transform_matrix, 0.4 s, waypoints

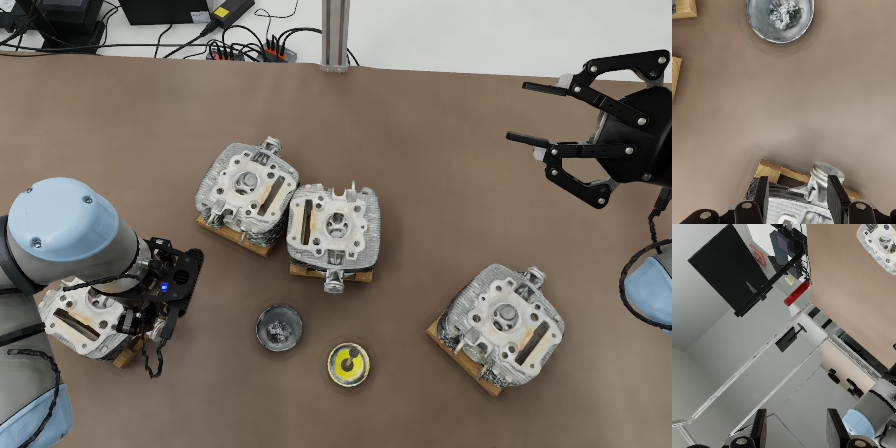R 476 -208 518, 36 91 -19, -70 13 -70, 44. L 360 225 172, 0 1 -100, -99 15 1, 44. Camera 210 -29 846, 40 -1 -92, 4 -100 3
right matrix: 0.618 -0.701 0.357 0.476 -0.383 0.128 0.915 -0.208 -0.687 -0.702 -0.189 0.518; gripper: 0.044
left matrix: -0.150 -0.989 -0.004 0.360 -0.989 0.150 0.010 0.225 -0.010 0.005 -1.000 0.172; gripper: 0.044

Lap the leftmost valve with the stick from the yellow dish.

right matrix: 0.619 -0.700 0.357 0.475 -0.384 0.127 0.915 -0.208 -0.686 -0.703 -0.190 0.518
left matrix: 0.088 -0.996 0.000 0.325 -0.996 -0.088 0.013 0.018 -0.013 -0.001 -1.000 0.198
